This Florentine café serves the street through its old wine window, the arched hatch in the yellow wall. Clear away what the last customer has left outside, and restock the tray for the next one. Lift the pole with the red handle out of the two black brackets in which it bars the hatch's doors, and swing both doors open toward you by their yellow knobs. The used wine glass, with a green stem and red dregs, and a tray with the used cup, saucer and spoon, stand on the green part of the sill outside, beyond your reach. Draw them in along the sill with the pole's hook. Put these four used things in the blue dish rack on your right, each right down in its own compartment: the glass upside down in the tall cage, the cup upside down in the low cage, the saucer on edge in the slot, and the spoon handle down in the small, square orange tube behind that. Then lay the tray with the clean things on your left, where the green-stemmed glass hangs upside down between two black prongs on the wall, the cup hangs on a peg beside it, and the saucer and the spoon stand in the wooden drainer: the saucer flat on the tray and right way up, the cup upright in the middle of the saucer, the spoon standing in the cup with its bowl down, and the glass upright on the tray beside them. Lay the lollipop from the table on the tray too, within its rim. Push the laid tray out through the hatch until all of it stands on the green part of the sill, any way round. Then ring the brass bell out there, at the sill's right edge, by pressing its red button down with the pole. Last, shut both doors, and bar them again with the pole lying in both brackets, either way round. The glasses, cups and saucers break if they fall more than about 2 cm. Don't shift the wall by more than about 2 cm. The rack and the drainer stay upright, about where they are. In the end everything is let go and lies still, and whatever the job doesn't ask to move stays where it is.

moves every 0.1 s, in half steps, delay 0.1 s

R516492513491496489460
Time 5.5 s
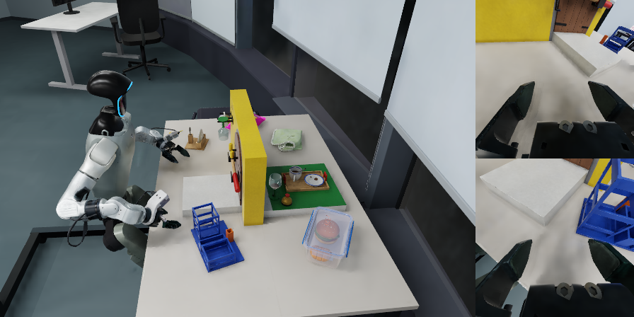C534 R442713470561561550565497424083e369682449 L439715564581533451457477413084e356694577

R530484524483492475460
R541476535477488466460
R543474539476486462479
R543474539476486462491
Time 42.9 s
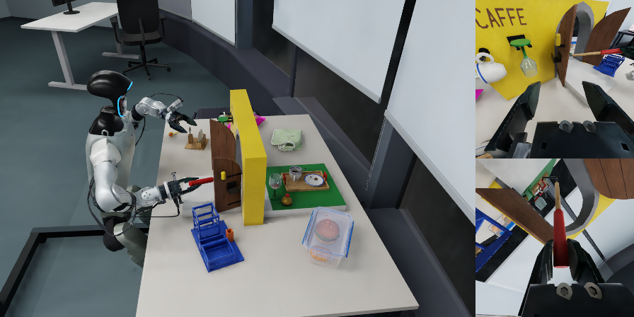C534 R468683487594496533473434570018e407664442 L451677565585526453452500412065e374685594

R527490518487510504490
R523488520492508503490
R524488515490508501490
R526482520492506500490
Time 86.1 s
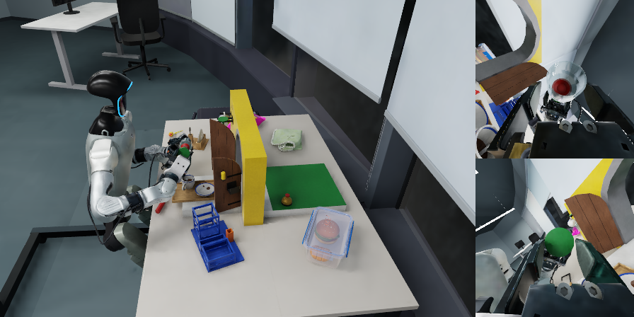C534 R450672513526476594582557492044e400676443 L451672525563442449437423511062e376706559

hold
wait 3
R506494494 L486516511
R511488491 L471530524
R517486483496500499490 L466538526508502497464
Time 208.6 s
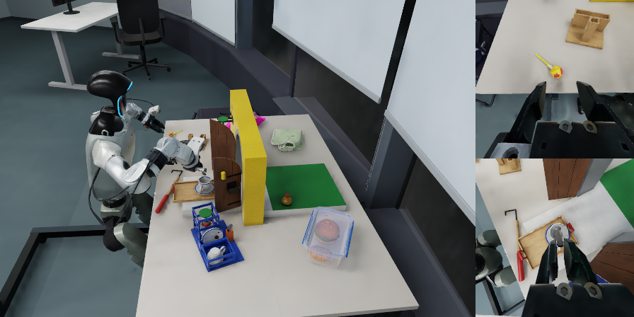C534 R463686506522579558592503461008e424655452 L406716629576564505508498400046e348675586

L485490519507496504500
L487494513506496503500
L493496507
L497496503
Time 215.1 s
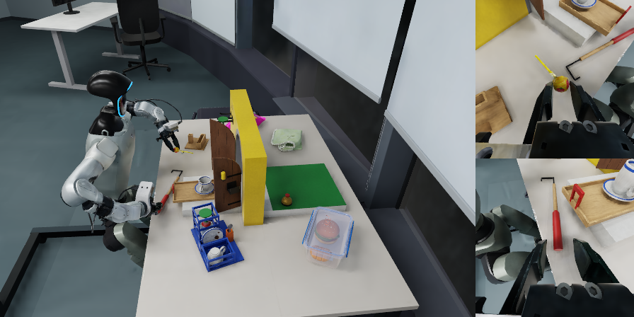C534 R423715490522557579597498474037e386655438 L433707566548569447429496430024e366670599

L515498422499528507490
L513500421499528507490
L509502425499528507490
L505506424497528509490
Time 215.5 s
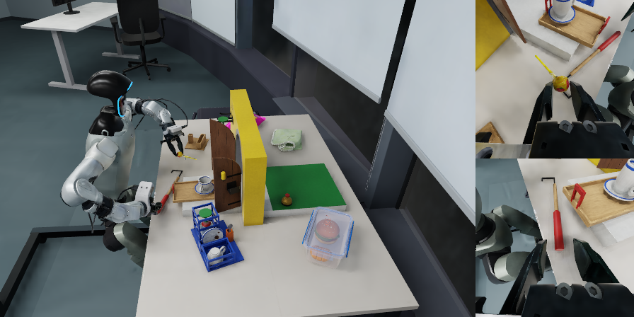C534 R423715490522557579597498475037e386655438 L438704553539570440417498444024e381669601

L506508422497530509490
L505508429500528508490
L504512431501528510490
L508508432503528508490
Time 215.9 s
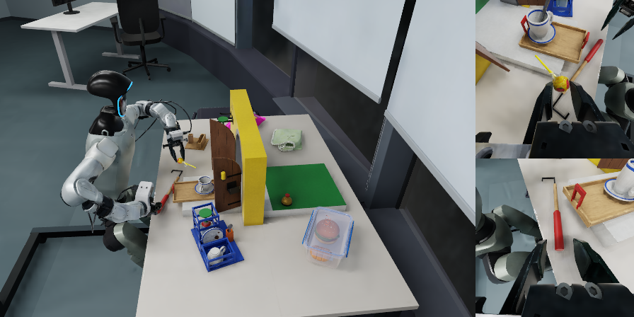C534 R423715490522557579597498475037e386655438 L439703539526569432408496461024e395672599

L512504436501526504490
L514504440503524503490
L515500445504524501490
L518496448503522500490
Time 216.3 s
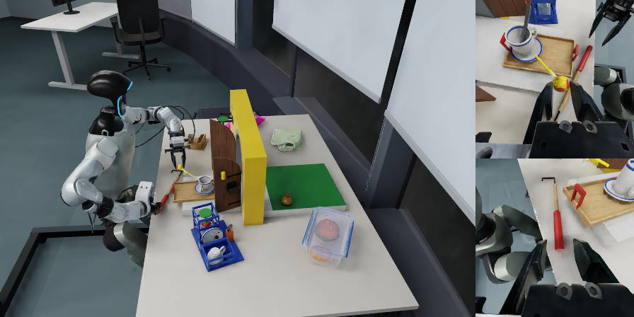C534 R423715490522557579597498475037e386655438 L441702526513569428403495477024e408675593

L517498460503518500490
L515506467501514499490
L515508473501512496490
L513508476501510496490
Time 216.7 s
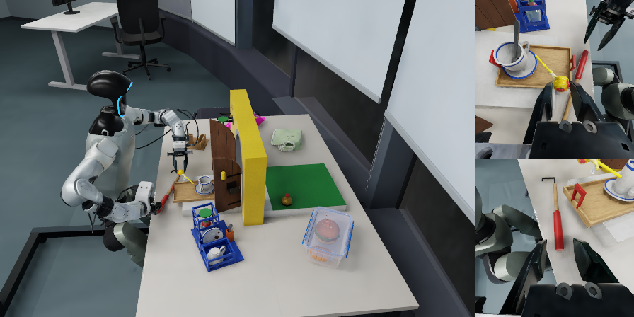C534 R423715490522557579597498475037e386655438 L442704521505569428401494486024e415675588

L511504480500508494490
L511502483500508494490
L513500482500508494490
L513500482500508494490
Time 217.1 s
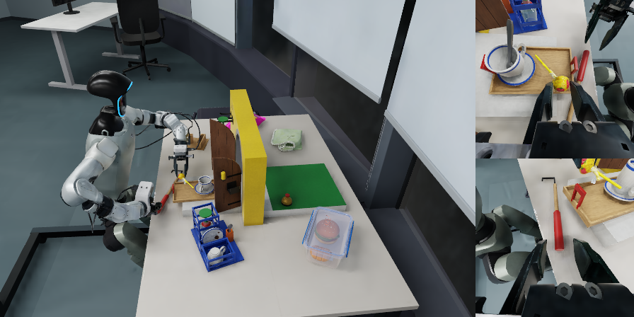C534 R423715490522557579597498475037e386655438 L443706518503570428401494490024e416676586

L511500483500506494490
L511496489500504494490
L508492491
L508490494
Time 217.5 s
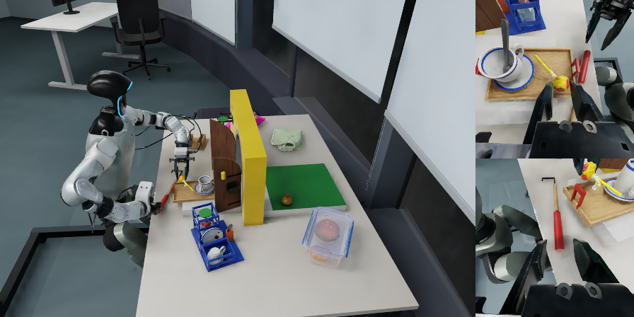C534 R423715490522557579597498475037e386655438 L444707517502570428401494492024e417677585

L507490493
L507490493
L507490493
L507492496
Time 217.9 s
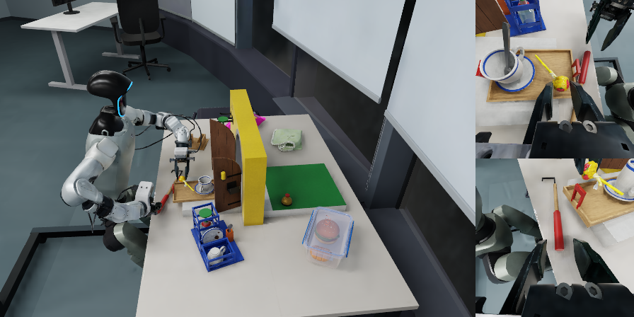C534 R423715490522557579597498475037e386655438 L444707516502569428400495493024e418676585

L504496499
hold
hold
hold
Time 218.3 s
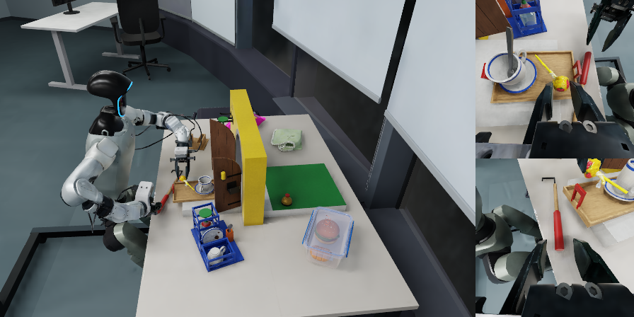C534 R423715490522557579597498475037e386655438 L444706516503569428400496493024e418676585

L503508503499500499490
L504516507497498497490
L504514507
L503516506
L501516501
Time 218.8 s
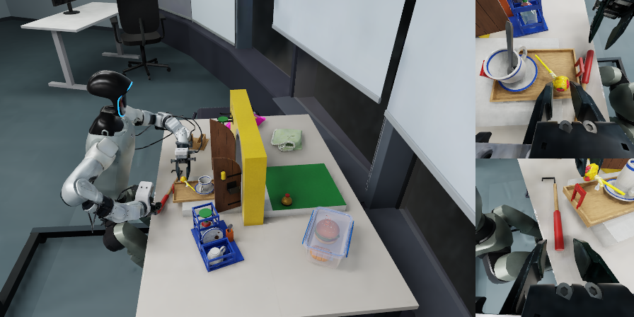C534 R423715490522557579597498475037e386655438 L445708516504568427400498493024e417677585

L500518503
L499518501
L499518501
L497520500
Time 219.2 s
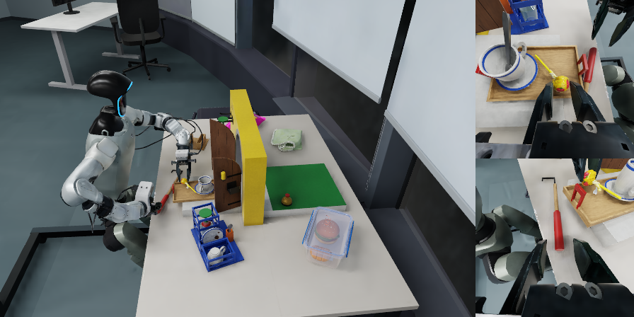C534 R423715490522557579597498475037e386655438 L445711517504568427400498492024e416678585

L499514499500500500514
L499508499499500501511
L499504501499500501508
hold
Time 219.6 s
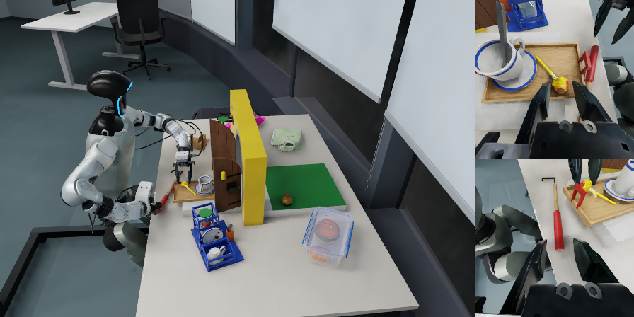C534 R423715490522557579597498475037e386655438 L446712517504568427400498492034e415679585

L496502501
L499502501
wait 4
L499484507
L499470513
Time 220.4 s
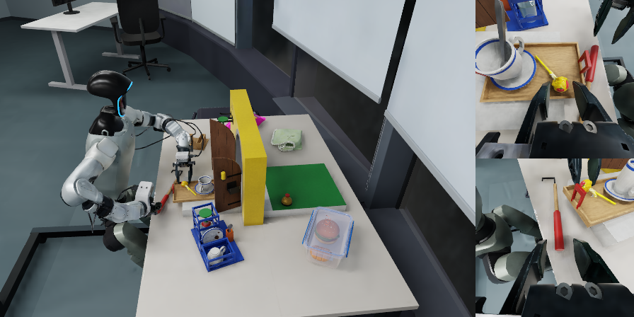C534 R423715490522557579597498475037e386655438 L446712517505568427400498492034e415678586

L497440523
L495416526499502499500
L499432533506508486530
L502456533512514473530
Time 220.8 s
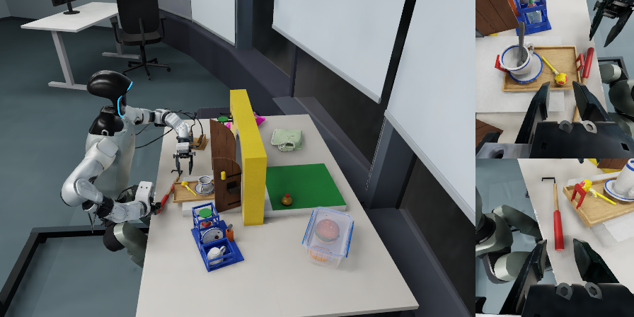C534 R423715490522557579597498475037e386655438 L446701523506570428400501492045e415673589

L506484531518518464519
L512494531521518459500
L512502531522518460500
L514502531521518459500
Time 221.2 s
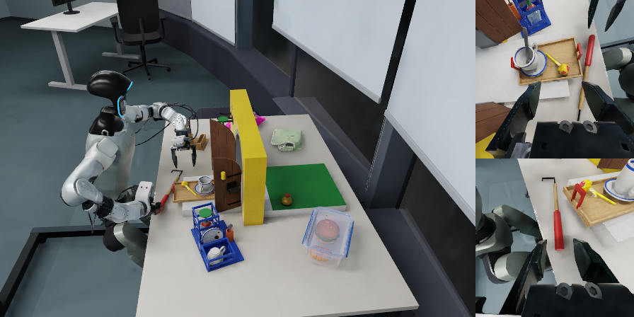C534 R423715490522557579597498475037e386655438 L447700529514575436402521503063e412668593

L513504530521518459500
L513504530521520459500
L513504530524520459500
L516504530524518459500
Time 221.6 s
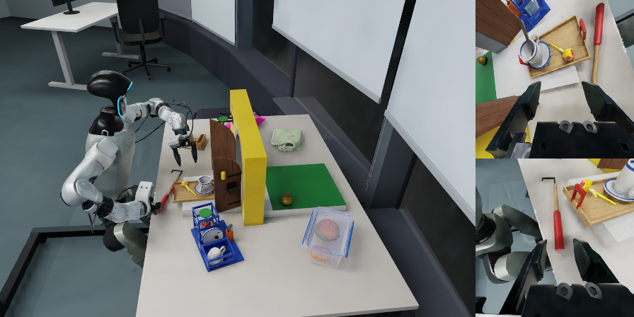C534 R423715490522557579597498475037e386655438 L449701535526578443411542516063e407665596

L516504530524518459500
L514504531521518459500
L513504530522518460500
L513504530522520460500
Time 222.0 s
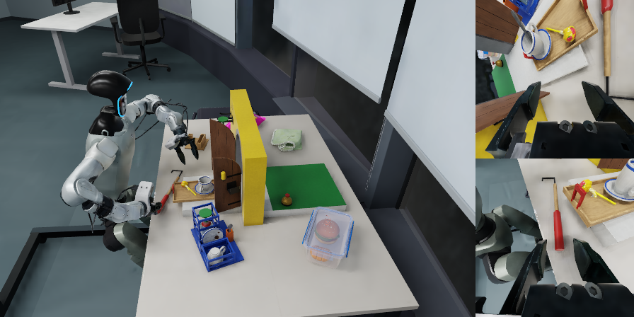C534 R423715490522557579597498475037e386655438 L452702541540577451425558531063e403662599

L513504527524520459500
L513504530524520459500
L514504528524518459500
L514504528522518460500
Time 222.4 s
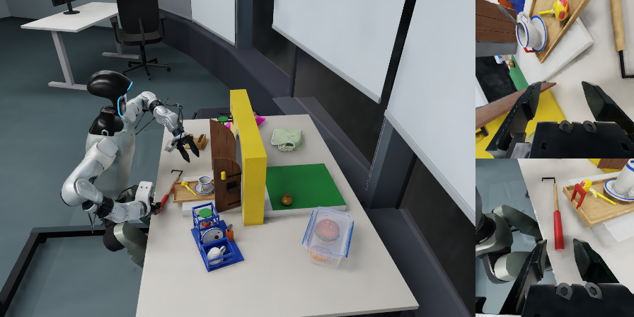C534 R423715490522557579597498475037e386655438 L454702546553573456444569546063e398660601

L513506527522518460500
L512506528524518462500
L514504531525518460500
L516502535525518460500
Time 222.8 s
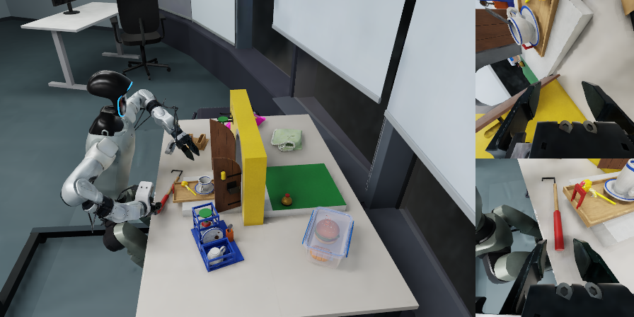C534 R423715490522557579597498475037e386655438 L456703550564564458466573560063e394659601

L517500534525518460500
L517498534525516460500
L517494534525516460500
L520492537525514460500
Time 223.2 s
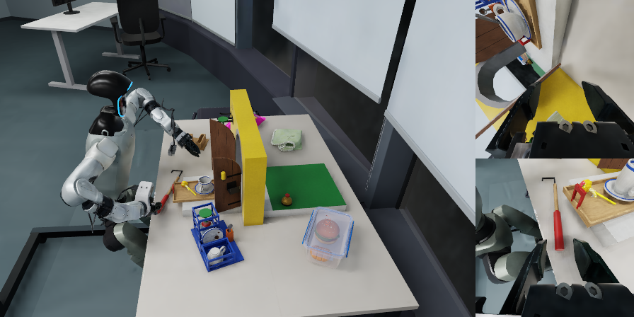C534 R423715490522557579597498475037e386655438 L459702555574553459490569572063e391658602

L522488538525514460500
L520486537525514460500
L522484538525514460500
L522482538525514460500
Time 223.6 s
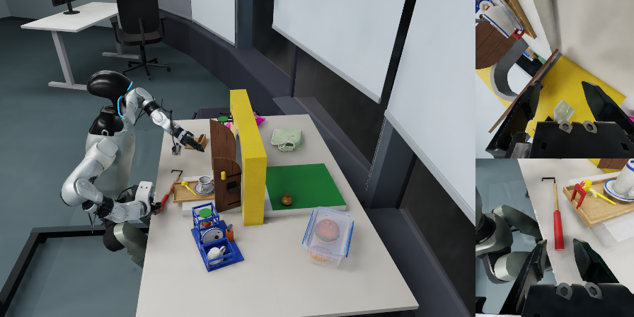C534 R423715490522557579597498475037e386655438 L462700561582540459511559580063e390658602

L523480539525514460500
L523480537525514460500
L523478537525514460500
L522478538525514460500
